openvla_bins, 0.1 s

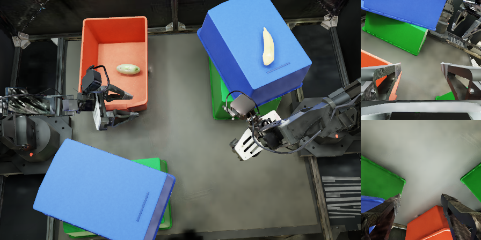R 170 52 895, -30 8 95, -72 63 -28, 60. L -139 -41 913, 92 -3 39, 28 74 -61, 65. Camera 1061, -1 -31 -95

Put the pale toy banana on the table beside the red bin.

128 125 123 126 128 131 234 127 126 128 126 127 125 255
